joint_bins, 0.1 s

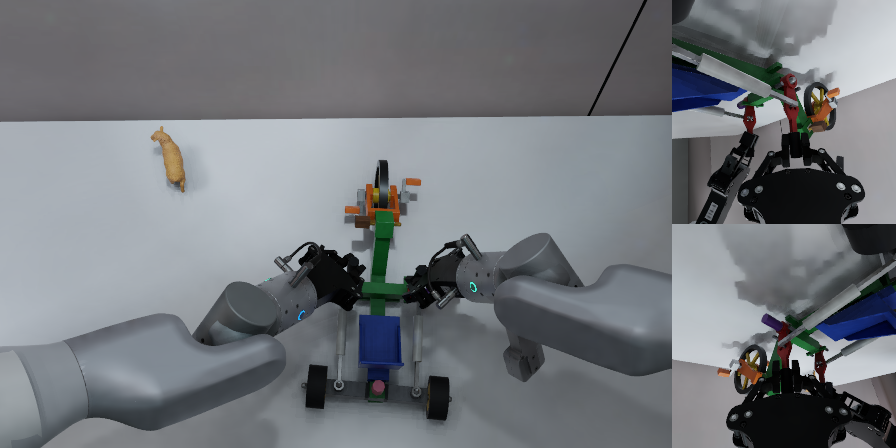R joints 102 31 -119 -94 -65 -34 15, 495 -26 109, 35 38 -85, -70 71 3, 14. L joints -100 45 120 -106 84 -20 -17, 502 65 126, 55 -47 -70, 71 70 9, 13. Camera 110 81 1052, 44 0 -90, 1 -100 0

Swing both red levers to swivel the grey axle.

127 129 130 128 127 127 129 48 128 128 128 128 128 128 128 37
